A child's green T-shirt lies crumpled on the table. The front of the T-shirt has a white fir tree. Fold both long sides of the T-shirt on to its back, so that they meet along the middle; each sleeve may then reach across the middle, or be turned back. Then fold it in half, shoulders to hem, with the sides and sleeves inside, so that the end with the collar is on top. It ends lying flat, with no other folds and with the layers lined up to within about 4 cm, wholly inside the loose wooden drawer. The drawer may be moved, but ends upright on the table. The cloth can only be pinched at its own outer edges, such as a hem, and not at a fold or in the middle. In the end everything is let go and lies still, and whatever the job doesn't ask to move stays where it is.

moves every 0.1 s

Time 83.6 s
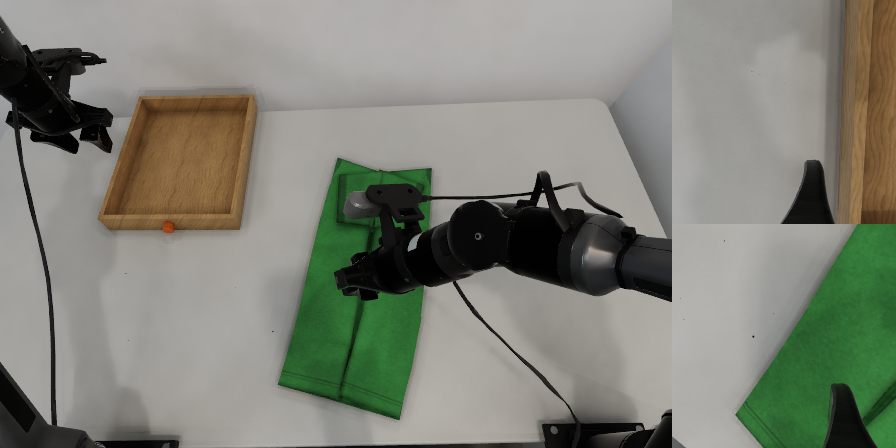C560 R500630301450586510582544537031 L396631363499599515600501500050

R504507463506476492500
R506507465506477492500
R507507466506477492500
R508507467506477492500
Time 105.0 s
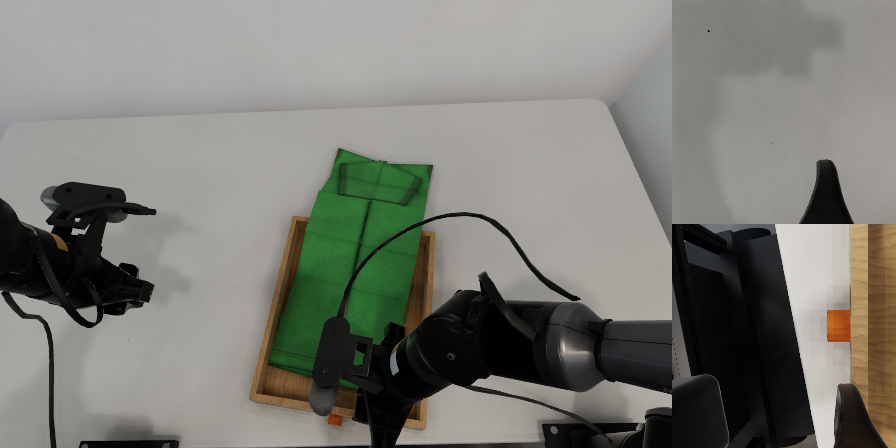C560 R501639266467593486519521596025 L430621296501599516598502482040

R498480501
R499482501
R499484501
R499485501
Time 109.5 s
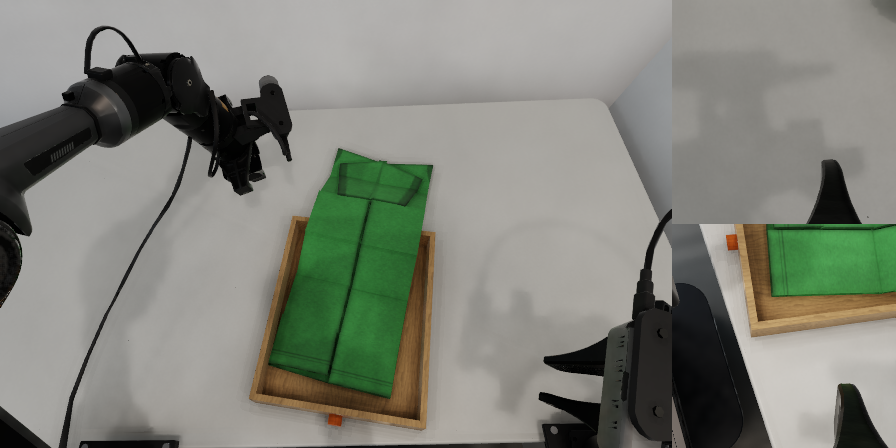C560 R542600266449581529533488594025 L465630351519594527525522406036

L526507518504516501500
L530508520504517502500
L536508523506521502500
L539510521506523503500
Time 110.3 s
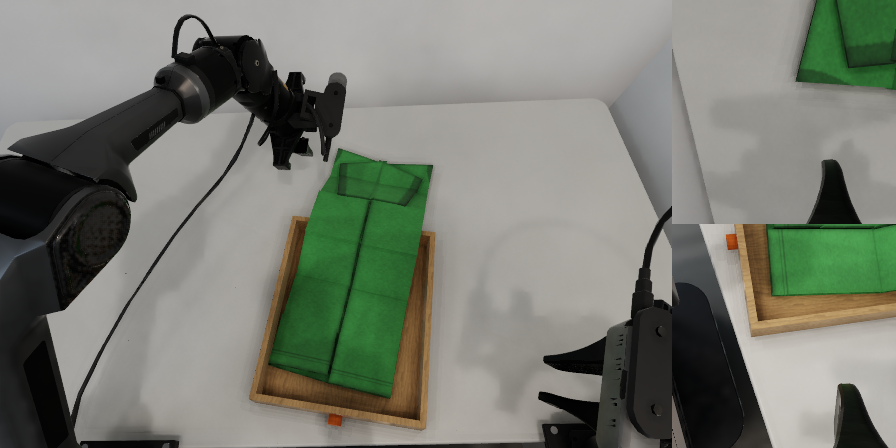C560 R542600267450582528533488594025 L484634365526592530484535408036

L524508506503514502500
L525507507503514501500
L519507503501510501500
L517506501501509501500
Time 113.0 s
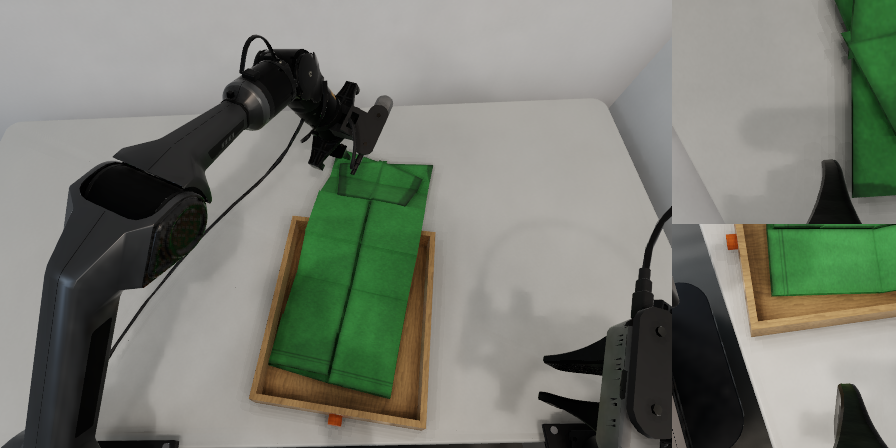C560 R542600267450582528533488594025 L501645371532591527458539418036

L512515510
L509510510
L507507509
L505504508
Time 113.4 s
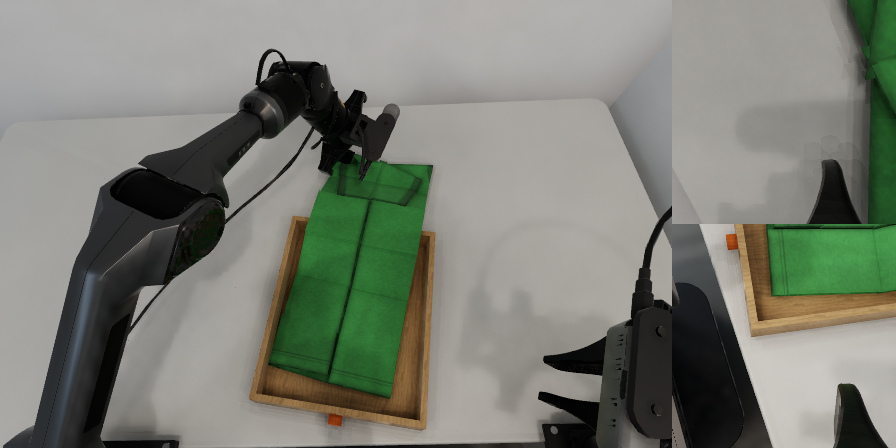C560 R542600267450582528533488594025 L504650373532591527458539418036

L504503507
L502506505
L501509503
L500511502
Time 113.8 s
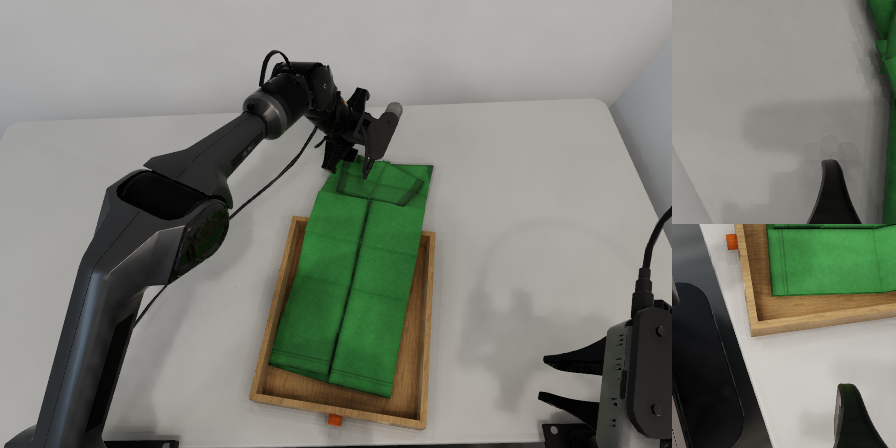C560 R542600267450582528533488594025 L505650374533590529459541419036

L500513502
L499513502499499501465
L498512501499499501465
L498510500499499501480
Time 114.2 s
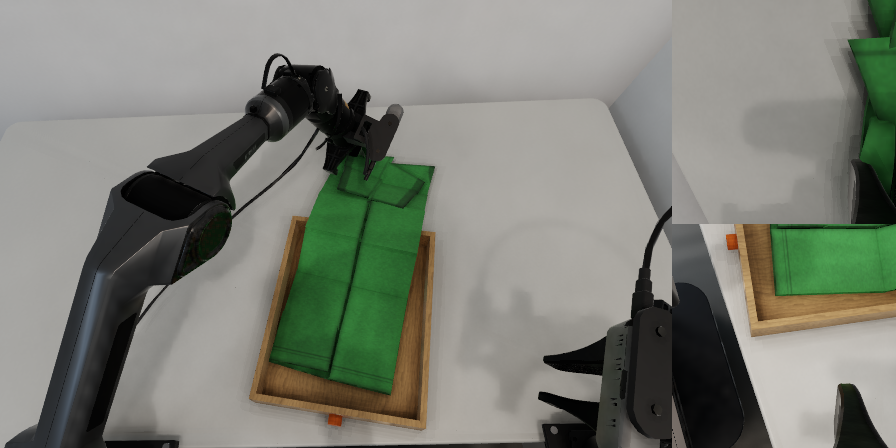C560 R542600267450582528533488594025 L506652374533590529459541419012

L498508500499499501489
L498508500499499501489
L498508500499499501489
L498508500
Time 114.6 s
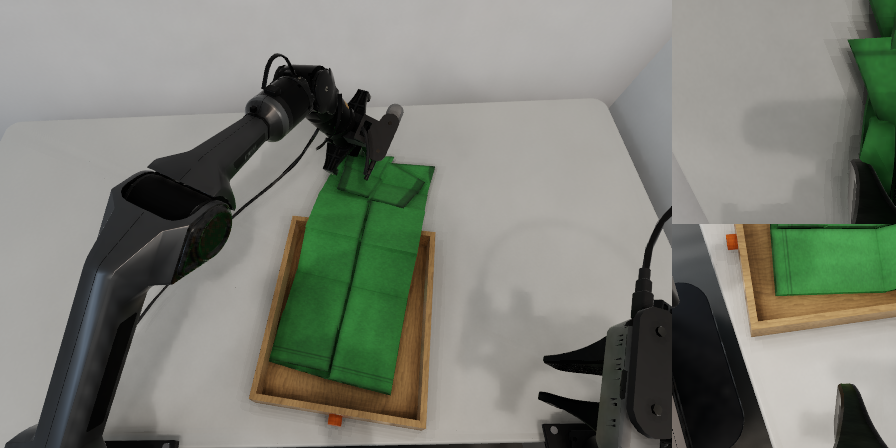C560 R542600267450582528533488594025 L506652374533590529459541419011

L498507500
L498507499
L498506499
L498506499
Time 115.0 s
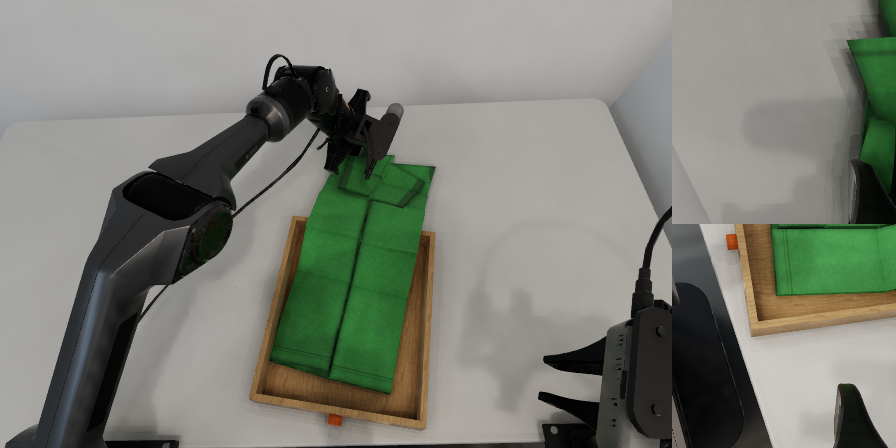C560 R542600267450582528533488594025 L506652375533589530460542419011

L497506498
L497505498
L497505498
L498505498
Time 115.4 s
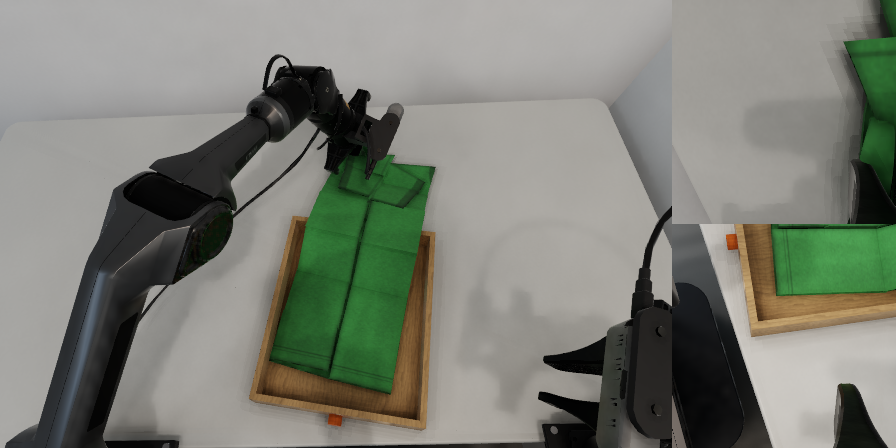C560 R542600267450582528533488594025 L506652375533589530460542419011

L498504498
L498504498
L498504498
L498504498
L499503498
L499503498
L499503498
L499503498
L499503498
L499503498
L499503498
L500502498
L500502498
L499502499
L499502499
L499502499
L500502499
L500502499
L495488484501496503490
L491473469502491506490
L489458459503488507490
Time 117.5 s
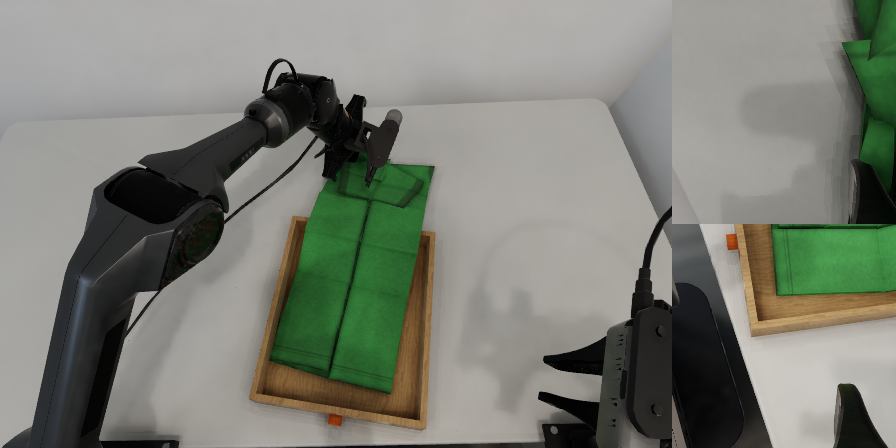C560 R542600267450582528533488594025 L503651369526591531463539416011

L492445456504488507490
L497431464510490503490
L500418471515490499490
L505427488515493495490
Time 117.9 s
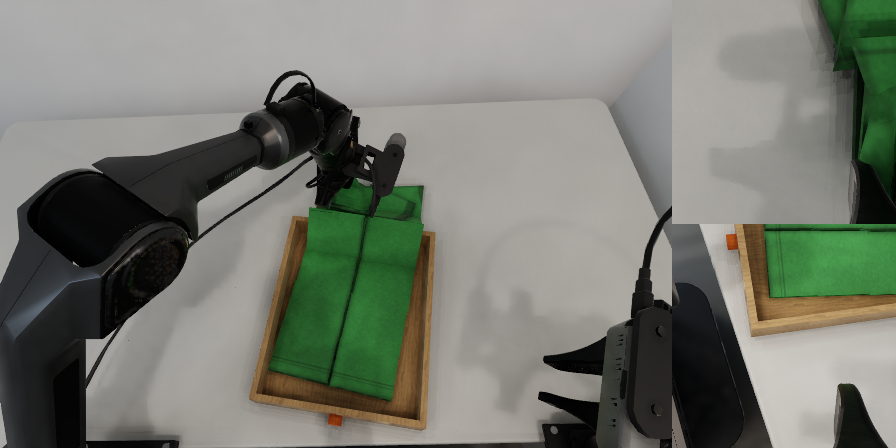C560 R542600267450582528533488594025 L497642352510594533466535413011

L505426489519495492490
L503423484522496491490
L501417475526497490490
L506429486522498490490
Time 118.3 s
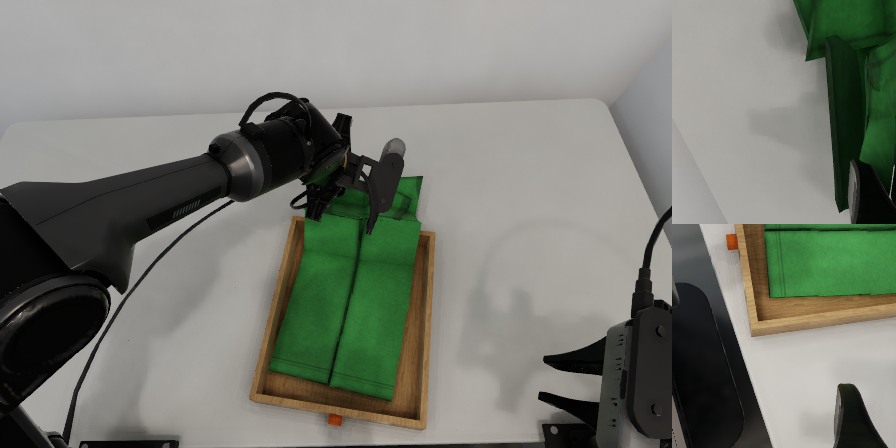C560 R542600267450582528533488594025 L494629344508588548468548418011

L506429484523499488490
L502430475524499488490
L499426464526499488490
L501432463523499487490
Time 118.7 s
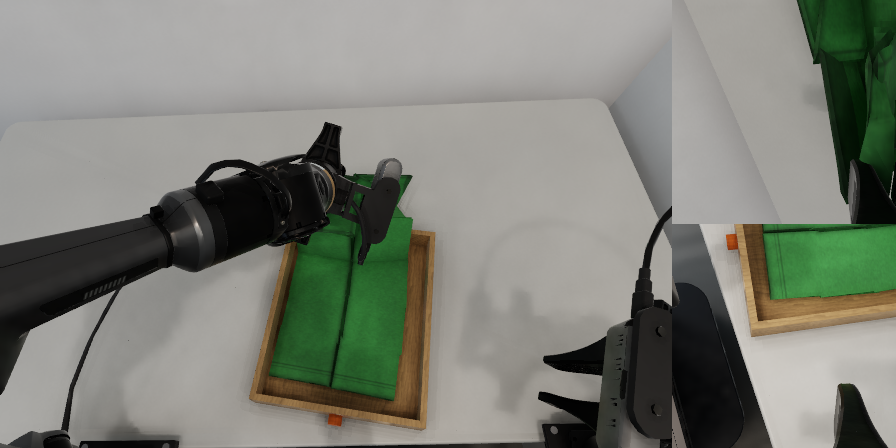C560 R542600267450582528533488594025 L491618333508576564470563429011

L501441464519499487490
L499450466514498489490
L497461464511497490490
L496468462509496490490
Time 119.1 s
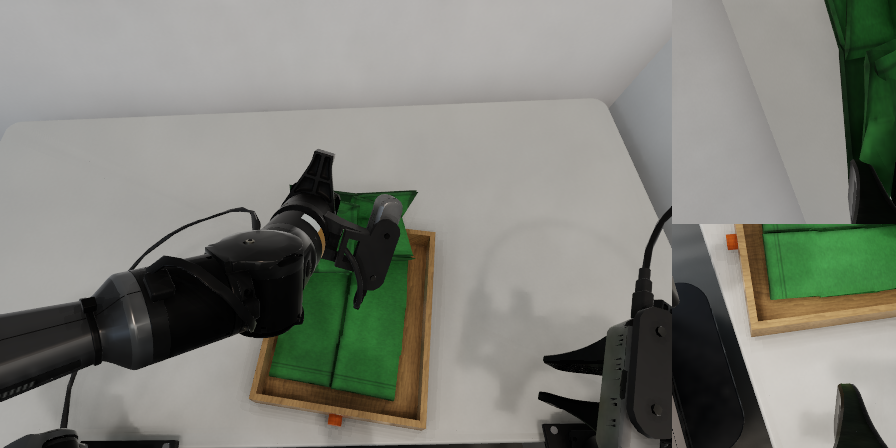C560 R542600267450582528533488594025 L489611321510568573471572437011

L496473462507496489490
L497480463506496489490
L498486464504495489490
L499490465503495489490
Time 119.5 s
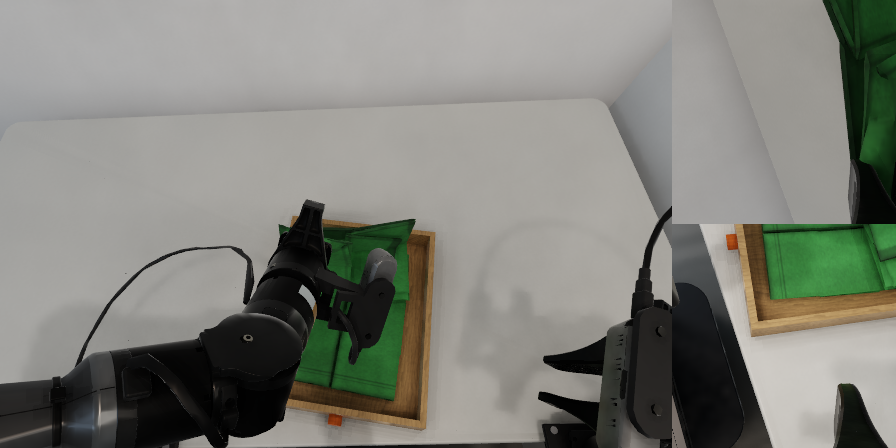C560 R542600267450582528533488594025 L487613307508565576474574439011

L499495466503496488490
L499500467502496488490
L500502469502496488490
L502506471501496488490
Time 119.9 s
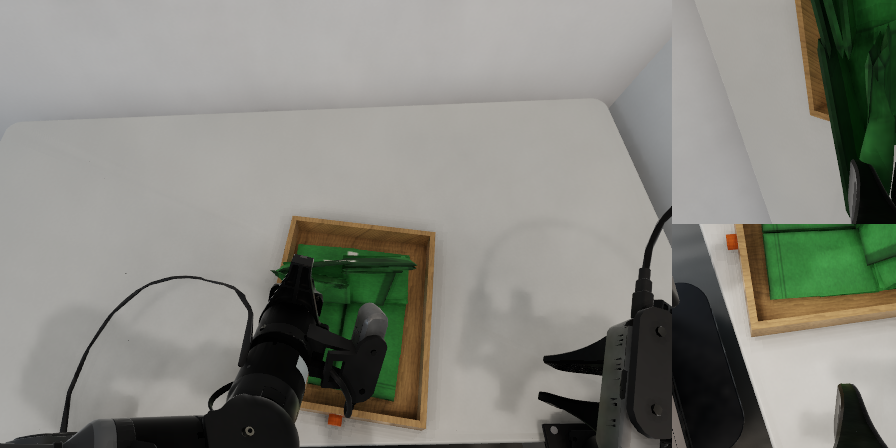C560 R542600267450582528533488594025 L484619296507564577478576439011

L503511471500496489490
L503514472498496490490
L504517473496496490490
L504518474493496490490
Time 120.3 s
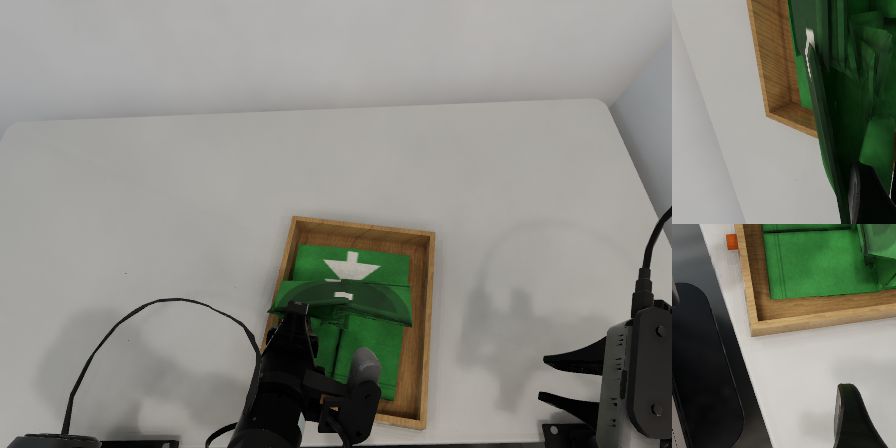C560 R542600267450582528533488594025 L483628288506564577481576438011

L504518475492495490490
L505513480492496490490
L507511482491497490490
L508510483491497491490
